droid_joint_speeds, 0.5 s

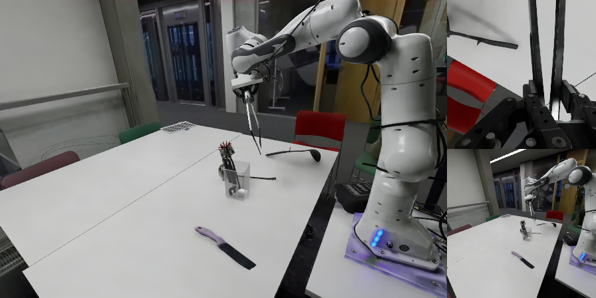R joints 1 13 -13 -91 -21 111 49, 637 -217 422, 5 -42 -90, 82 54 -20, 32. Camera 90 750 657, 54 -73 -41, -81 -58 -5

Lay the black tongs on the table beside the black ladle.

[-0.15, 0.11, 0.00, -0.04, 0.22, 0.04, -0.41, 1.00]
